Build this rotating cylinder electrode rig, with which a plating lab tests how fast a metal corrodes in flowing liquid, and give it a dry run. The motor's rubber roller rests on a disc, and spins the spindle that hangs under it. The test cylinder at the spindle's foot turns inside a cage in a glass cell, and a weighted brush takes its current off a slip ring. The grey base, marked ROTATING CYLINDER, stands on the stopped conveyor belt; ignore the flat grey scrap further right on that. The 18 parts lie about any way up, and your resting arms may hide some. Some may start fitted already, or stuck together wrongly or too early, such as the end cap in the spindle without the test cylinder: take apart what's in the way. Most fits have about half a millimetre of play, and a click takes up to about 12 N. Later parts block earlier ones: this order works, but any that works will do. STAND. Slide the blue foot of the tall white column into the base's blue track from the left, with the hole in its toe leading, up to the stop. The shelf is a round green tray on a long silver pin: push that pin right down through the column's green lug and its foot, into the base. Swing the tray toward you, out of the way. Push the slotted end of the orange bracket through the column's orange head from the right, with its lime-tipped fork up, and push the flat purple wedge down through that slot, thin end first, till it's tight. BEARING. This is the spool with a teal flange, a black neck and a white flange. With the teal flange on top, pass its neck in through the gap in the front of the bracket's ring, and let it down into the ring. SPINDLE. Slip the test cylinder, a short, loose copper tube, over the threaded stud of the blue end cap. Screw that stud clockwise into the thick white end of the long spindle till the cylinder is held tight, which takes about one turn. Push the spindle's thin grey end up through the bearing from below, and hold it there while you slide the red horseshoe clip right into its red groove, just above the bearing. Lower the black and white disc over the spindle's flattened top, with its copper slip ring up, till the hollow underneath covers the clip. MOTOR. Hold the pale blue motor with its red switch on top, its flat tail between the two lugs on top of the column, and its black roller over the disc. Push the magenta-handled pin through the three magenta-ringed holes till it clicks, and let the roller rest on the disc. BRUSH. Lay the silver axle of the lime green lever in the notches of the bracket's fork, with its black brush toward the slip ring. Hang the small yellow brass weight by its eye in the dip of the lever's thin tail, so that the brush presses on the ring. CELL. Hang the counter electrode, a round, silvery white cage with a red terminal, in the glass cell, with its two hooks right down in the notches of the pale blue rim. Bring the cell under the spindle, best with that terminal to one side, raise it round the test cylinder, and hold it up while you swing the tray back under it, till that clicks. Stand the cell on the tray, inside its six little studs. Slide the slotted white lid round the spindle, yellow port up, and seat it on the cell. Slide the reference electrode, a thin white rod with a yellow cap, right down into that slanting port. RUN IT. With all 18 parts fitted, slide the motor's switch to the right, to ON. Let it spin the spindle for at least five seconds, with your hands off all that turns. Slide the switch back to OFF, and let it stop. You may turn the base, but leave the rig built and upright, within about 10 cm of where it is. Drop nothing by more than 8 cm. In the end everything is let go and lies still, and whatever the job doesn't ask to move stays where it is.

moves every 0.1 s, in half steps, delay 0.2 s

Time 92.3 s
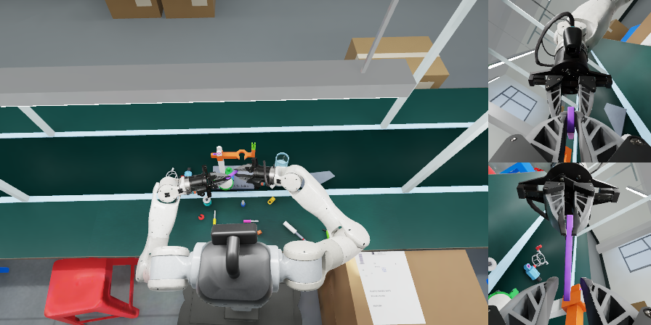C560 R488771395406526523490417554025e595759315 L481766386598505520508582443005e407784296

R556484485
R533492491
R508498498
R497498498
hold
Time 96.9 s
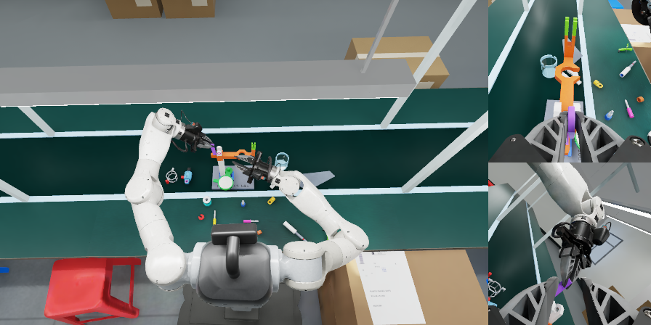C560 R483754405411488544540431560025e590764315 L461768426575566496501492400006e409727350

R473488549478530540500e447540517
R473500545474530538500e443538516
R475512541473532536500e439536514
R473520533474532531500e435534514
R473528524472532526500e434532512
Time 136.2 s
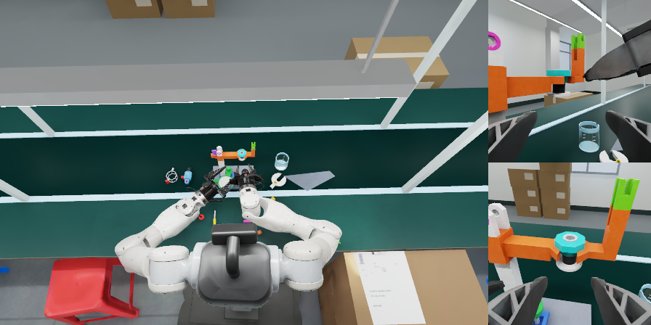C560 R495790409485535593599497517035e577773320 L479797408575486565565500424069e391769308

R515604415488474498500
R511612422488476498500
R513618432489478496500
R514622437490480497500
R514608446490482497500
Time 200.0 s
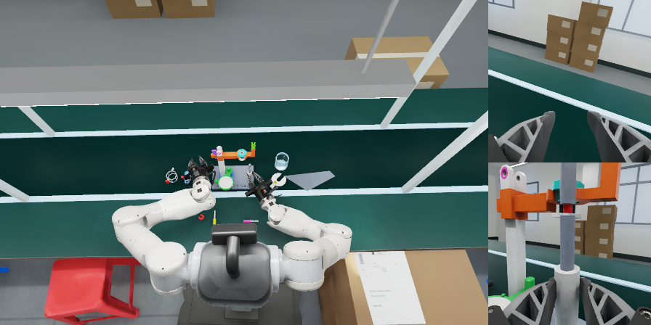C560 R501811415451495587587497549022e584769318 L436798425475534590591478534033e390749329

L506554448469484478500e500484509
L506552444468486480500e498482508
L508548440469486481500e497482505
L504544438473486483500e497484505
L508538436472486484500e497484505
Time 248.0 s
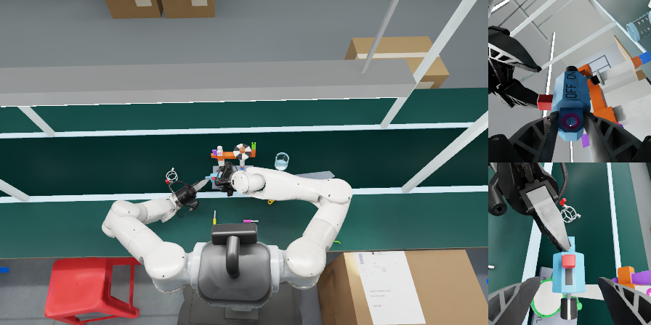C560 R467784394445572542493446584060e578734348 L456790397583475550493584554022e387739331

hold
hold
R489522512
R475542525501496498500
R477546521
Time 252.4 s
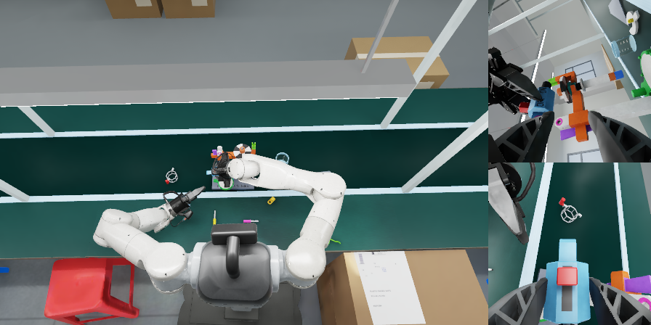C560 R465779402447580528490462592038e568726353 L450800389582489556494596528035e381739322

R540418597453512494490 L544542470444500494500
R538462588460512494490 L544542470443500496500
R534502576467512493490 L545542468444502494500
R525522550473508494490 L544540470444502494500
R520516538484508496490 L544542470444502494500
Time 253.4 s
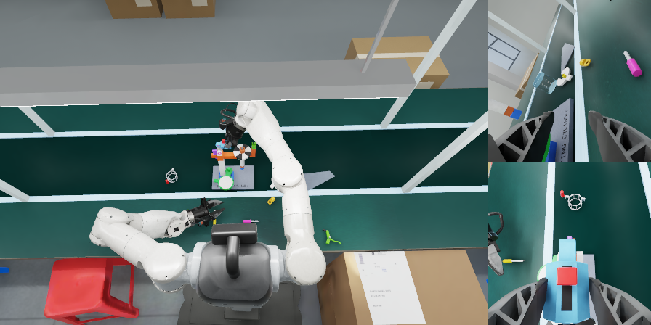C560 R475767427453588493499507600038e534714359 L472824374584537540503571429035e382735325

R501504498 L540542474445500497500
L540544474445500497500
L541544472446502495500
Re498488499 L535538478454502497500
Re498488499 L529534484460500498500e541516534
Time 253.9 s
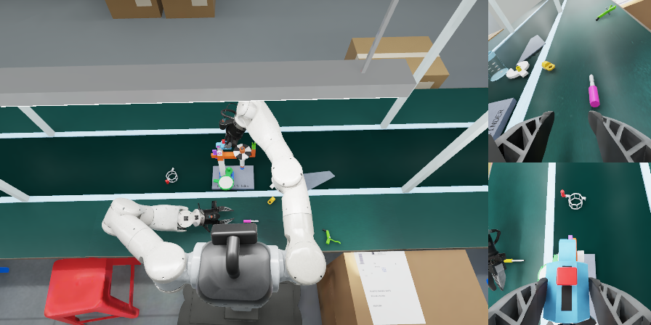C560 R475767427453588493499508600038e534714359 L484836366586549516504524403035e390738333

R509500505 L519526490471500498500e532512525
L511520492482500499500
L502512497491500500500
L501504498
hold
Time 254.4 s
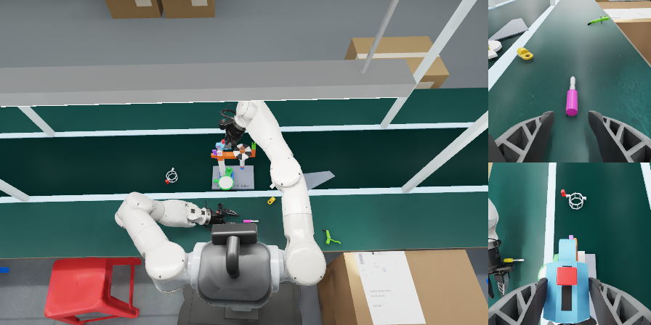C560 R475768426453588493499508600038e533713359 L489841363587550504504500400035e397741339

hold
hold
hold
L525514505497504501500
L548528508495510502500
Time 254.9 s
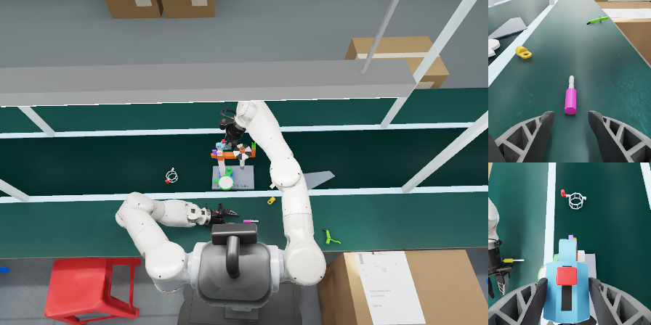C560 R475767427453588493499508600038e533713358 L488841363587550504504500400035e398742340

L546528507497508501500
L528524507
L521520503
L521516503
L511510501501500503465
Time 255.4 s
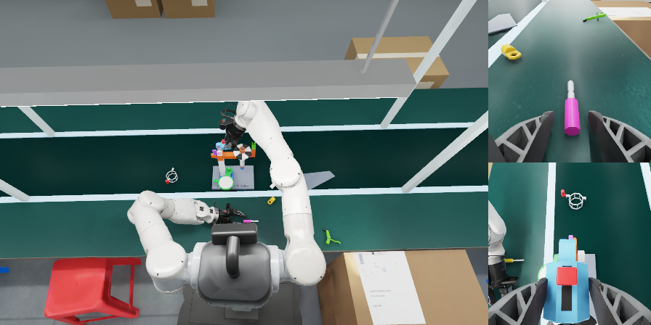C560 R475767427453588493499508600038e533713358 L499847364587550498499498400035e405747343

L502504501501500503465
L499500502500500500480
L498500499500500500487
L500500500500500500487
L500500500500500500487
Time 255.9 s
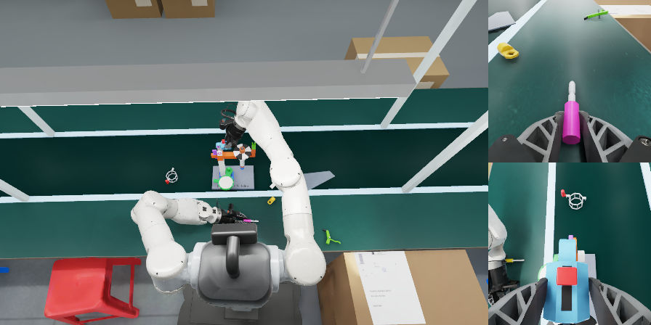C560 R475767427453588493499508600038e534713359 L500848364586550499499498400013e406746343

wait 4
R500518500 L497470501
R500534500 L497440501
R502528497 L483416514502496497490
R500510496 L468408521502490492490
L441408540505480487490
L426412551507474483490
L421414557508470482490
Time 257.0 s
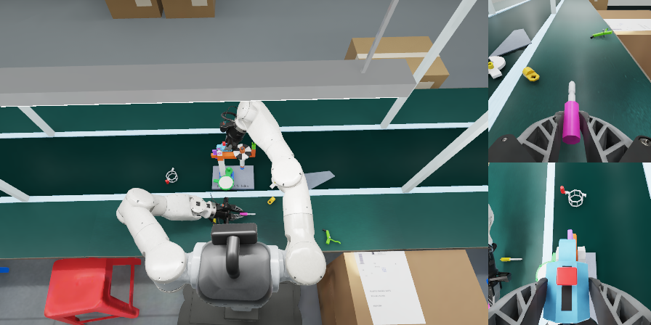C560 R476772426453588493499508600038e535714359 L492828370589546507507500400013e395736338

L422410558506470481490
L421410557506470481490
L421410559509470480490
L421410559508472482490
L420410561508472482490
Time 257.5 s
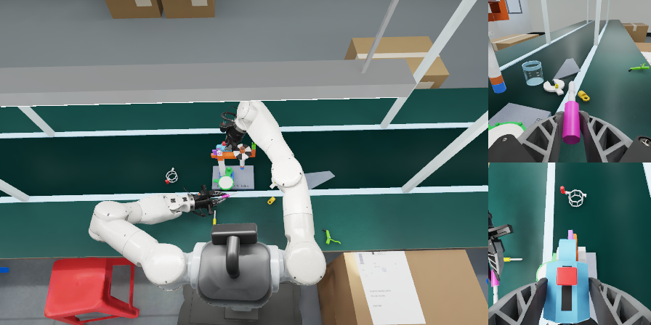C560 R475772426453588493499508600038e535714359 L471806386589529535535503407013e380728322

L420408561510470483490
L420410558510470483490
L430420553507474483490
L441432545506478485490
Re500488500 L459452532505486491490
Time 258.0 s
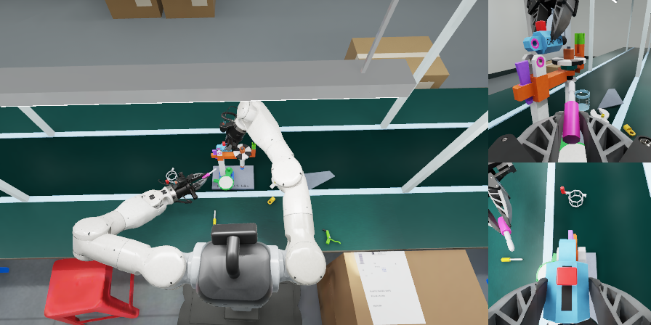C560 R475772426453588493499508600038e535714359 L450783401580512559559501419013e373724309

Re498488499 L471468523503490495490
R507504504503500495490 L484484512502494497490
L494494503
hold
hold
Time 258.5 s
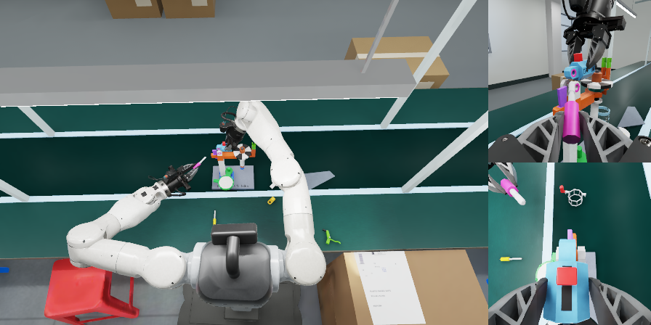C560 R475772426454588493499507600038e535713359 L443776406576507565565500424013e371724304

hold
hold
hold
hold
hold
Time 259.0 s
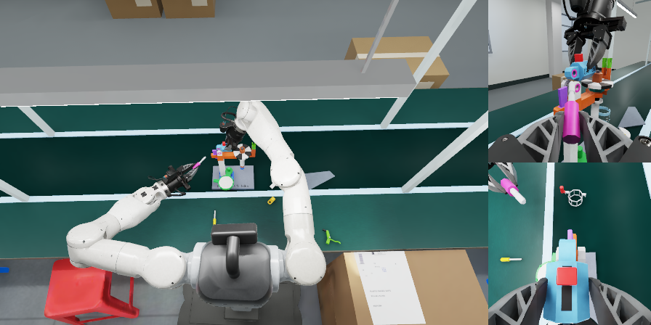C560 R475772427454588493500507600038e535713359 L443776406575507565565500424013e371724304

R500502500501498503490
R503506499
R503508499
R499508497
R497506501
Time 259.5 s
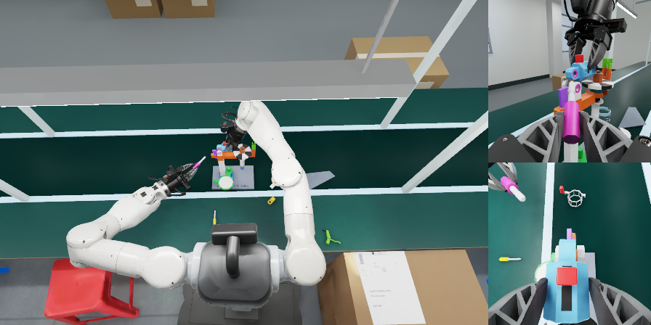C560 R476772427453588494499507600038e535713359 L443776406575507565566500424013e371724304

R499504502
R499504502
R499504502
R499504502
R501504503
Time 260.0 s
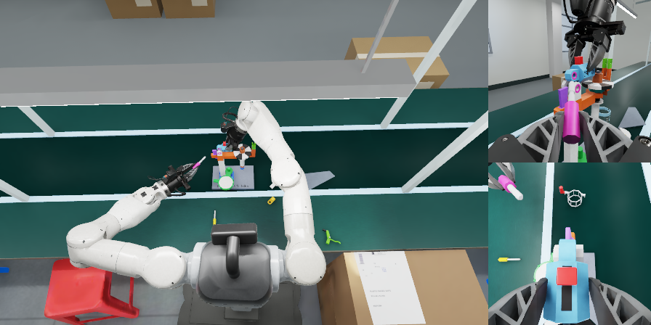C560 R476773427452588493499507600038e534714359 L443776406575507565566500424013e371724304

R501504503
R500504504
R500504504e474510497
R500504504
R503506502
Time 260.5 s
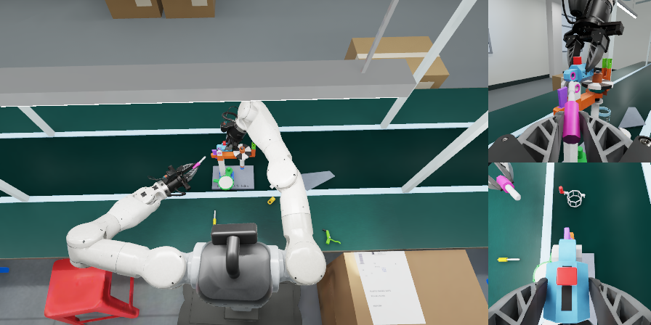C560 R475773428452588493499507600038e532715359 L443776406575507565566500424013e371724304

R503508499
R502508497503500499490
R500504496506500501490e552474501
R499500493508498502490
R503502490510498499490
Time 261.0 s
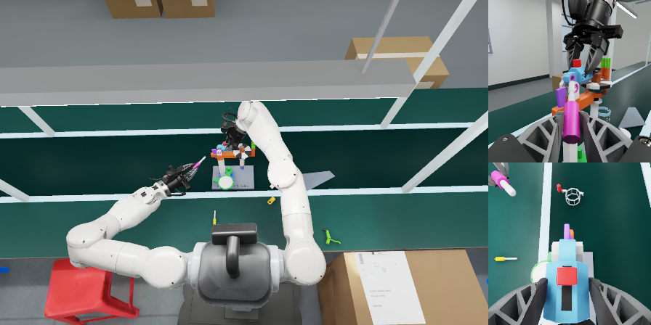C560 R475774428452587496499505600038e534714359 L443776406575507565566500424013e371724304

R499500493505498498490
R497498494
hold
hold
hold
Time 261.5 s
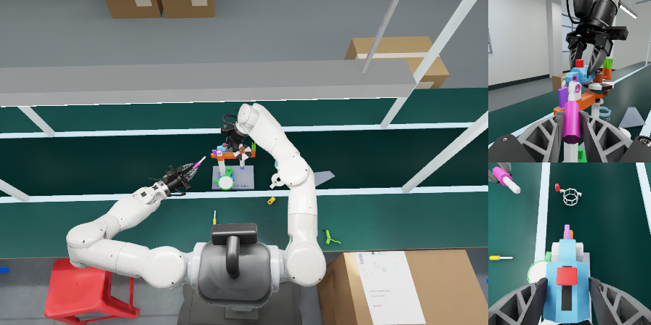C560 R476775427453588499499501600038e541710359 L443776406575507565566500424013e371724304

R498502499
R498506499
R498508499
R498510499
R500510500
R500510500
R500508500499500502490
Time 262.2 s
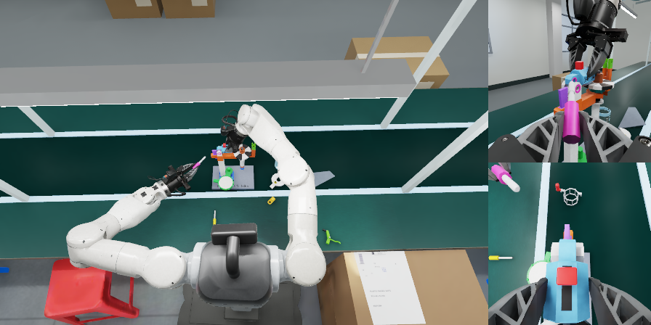C560 R476776427452588499498501600038e541711359 L443776406575507565566500424013e371724304

R501510498
R501510498
R500508500
R498508499
R498508499
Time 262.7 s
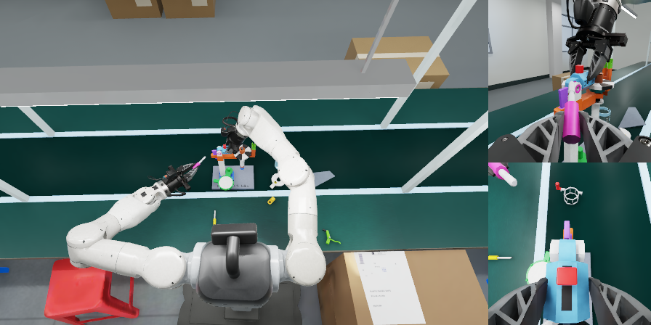C560 R476778427452588498498501600038e541712359 L443776406575507565566500424013e371724304

R498506499
R499504497
hold
hold
hold
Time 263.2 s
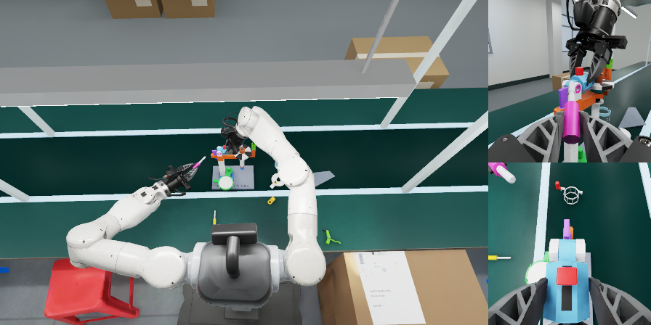C560 R475779427452588498498501600038e541713359 L443776406575507565566500424013e371724304

hold
hold
R500504500
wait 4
L507502499493496496490
L514502499489490491490
L524500497484486487490
L528502495479484484490
L539504492472478480490
L546504491467472477490
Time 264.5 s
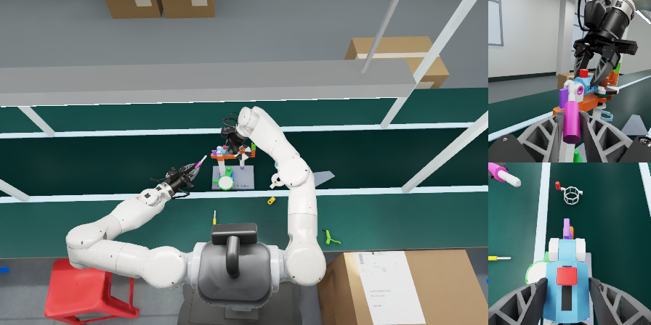C560 R475779427452588498498501600038e542713359 L446776406569508572573486433013e371724304

L554502489466474474490
L554500489466474474490
L553502491466474474490
L553500491467474473490
L553500491469472474490
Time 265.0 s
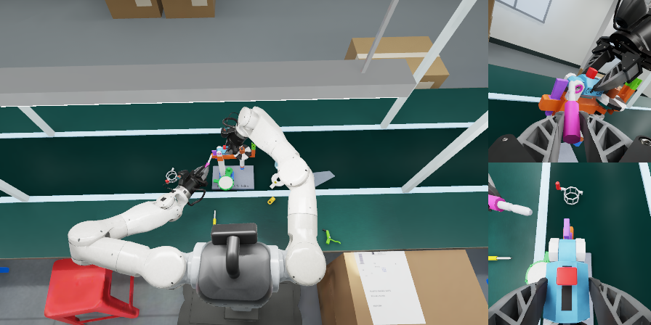C560 R475779427452588498498501600038e541713359 L457777405549520585580451465013e373724309

L551500490468472475490
L545500502471478477490
L536498518477482483490
L518500517490490492490
L505498507
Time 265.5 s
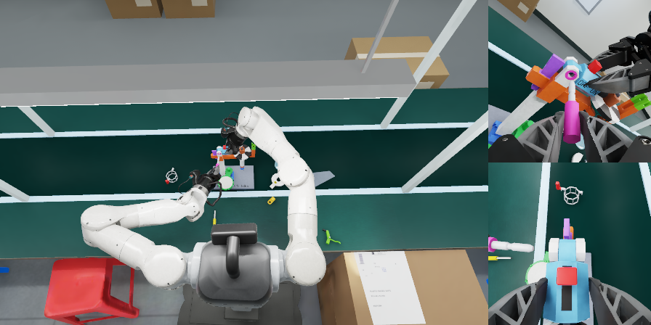C560 R475779427452588498498501600038e541713359 L468778406534535587571430501013e378724321

hold
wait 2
L497502505503498499490
L494502510506492501490
L498504508504494500490
hold
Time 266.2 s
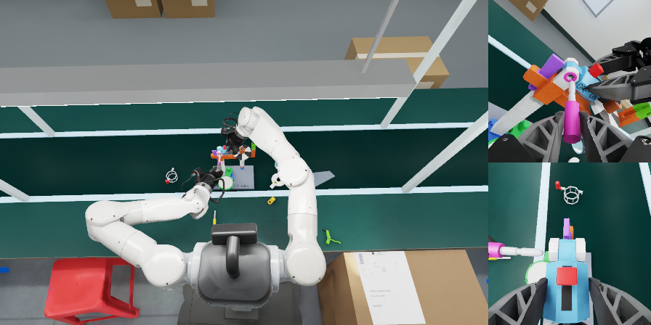C560 R476779427452588498498501600038e541713359 L468778408531533589571429502013e380724324

hold
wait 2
L500498500
L500498500497502501490
L500498504
L501496507
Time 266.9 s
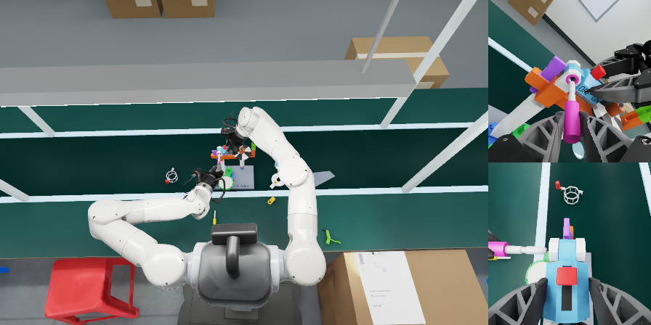C560 R476779427452588498498501600038e541713359 L468779408531534589571429502013e381725326

L501500507
L501500507
L500500509
L501500507e499512497
L503500504e499512497
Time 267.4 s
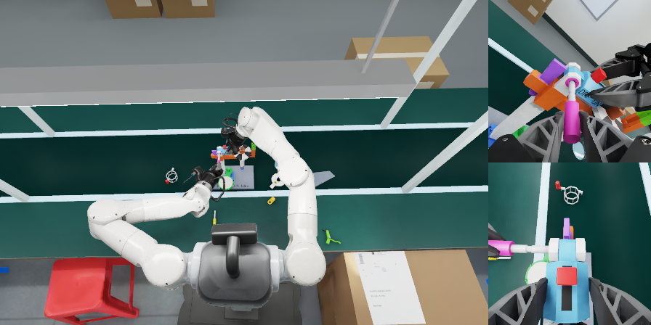C560 R476779427452588498498501600038e541713359 L467778410531533589571429502013e381725325

hold
hold
hold
L500502504
L501500507
L500500509
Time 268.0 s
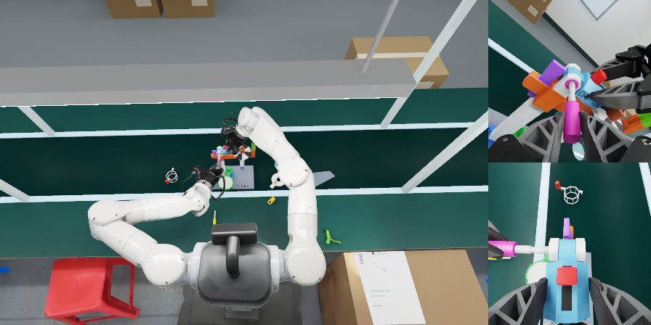C560 R476779427452588498498501600038e541713359 L468778411531534589571429502013e381726325

L500500509
L500502509
L500500509
L501500510
L500500500
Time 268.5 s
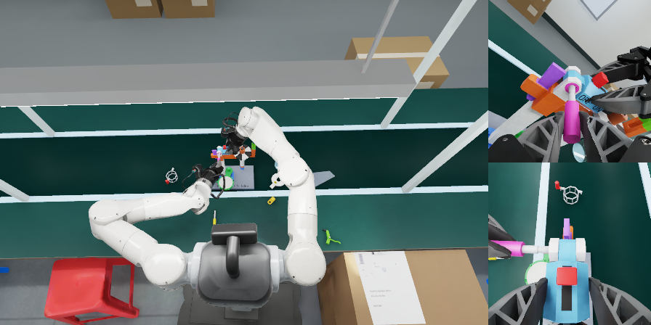C560 R476779427452588499499501600038e541713359 L468778413531534589571429502013e381726326

L500500500
hold
hold
hold
L500498500
L499498497
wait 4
R502498501
R502496501
hold
R503498502 L499498502
R503500502
R503500502
R502502501 L501500503
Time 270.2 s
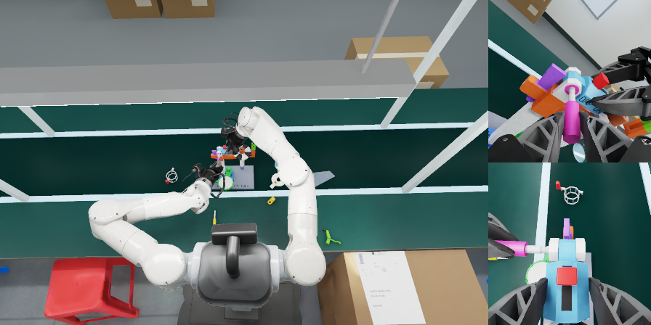C560 R476779427452588498498501600038e541713359 L467778413531534589571430502013e381726326

hold
R499502502 L501498503
R497502501 L499498502
R497500501 L499500502
R498498499 L501500503
hold
R500498500
R502498501
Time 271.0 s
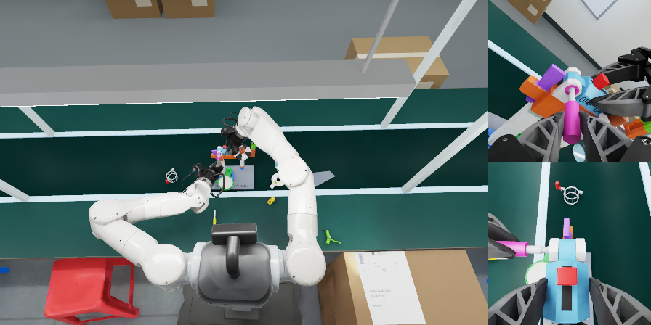C560 R475779427452588498498501600038e541713359 L467778413531534589571430502013e381726326

R504498500
R504500500 L502498501
L499500502
R502502501 Le497510496
Le497510496
hold
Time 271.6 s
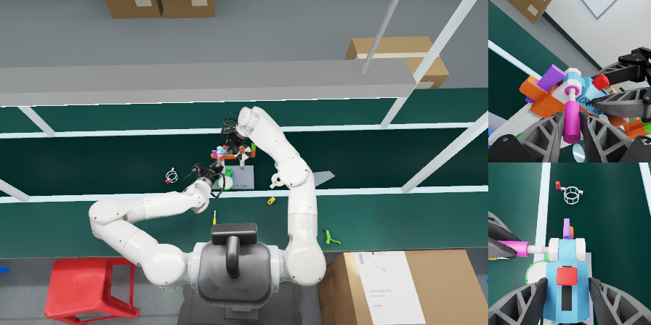C560 R476779427452588498498501600038e542713359 L468778414531534589571429502013e381726326

R500500500 L499500502
hold
hold
hold
hold
hold
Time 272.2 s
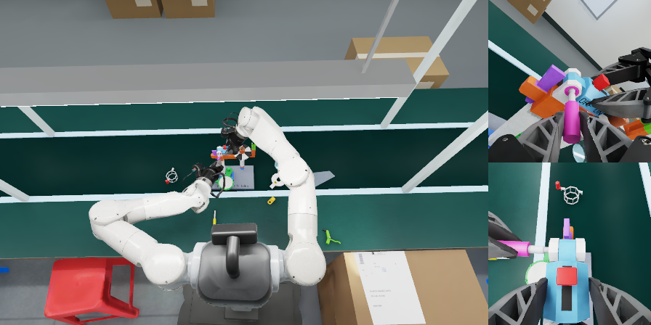C560 R476779427452588498498501600038e541713359 L468778414531534589571429502013e381727326

R501498503
R500496504
R501496503
R501496503
R501496503
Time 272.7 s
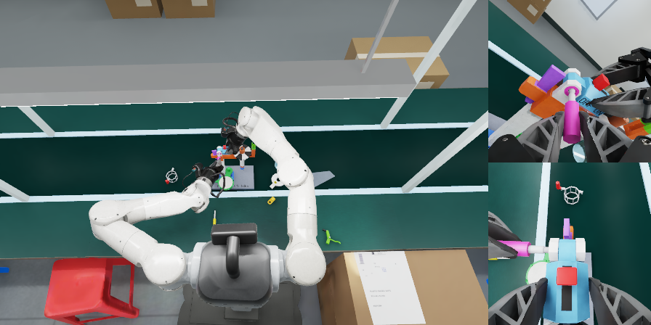C560 R476779427452588498498501600038e541713359 L468778414531534589571430502013e381727326

R501496503
R501496503
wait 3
L500500504
L501500507
L499500511
L500500500
L500500500
hold
hold
